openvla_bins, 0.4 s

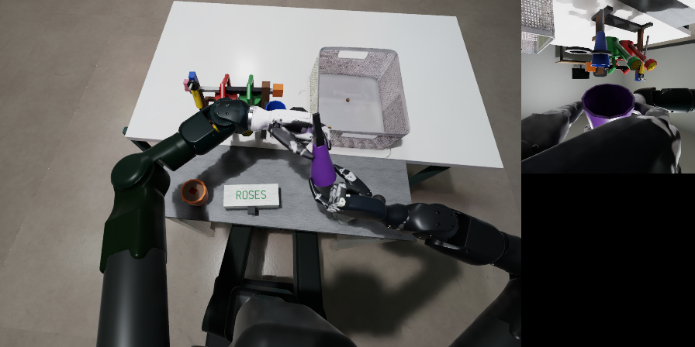R 141 1 505, -48 -71 52, -87 48 -15, 55, tips -15 71 175, -16 143 183, -23 96 122, -42 99 120, -60 102 115. L 122 -43 465, 50 80 -34, 86 -48 14, 33, tips -4 96 169, -6 148 179, 4 105 117, 24 109 118, 42 111 116. Camera 717, -1 -36 -93

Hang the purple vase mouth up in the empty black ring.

128 128 128 128 128 128 17 128 128 128 128 128 128 128 128 128 128 128 128 128 128 128 127 127 128 127 127 129 155 128 124 129 128 134 129 128 128 128 128 128 128 128 128 128
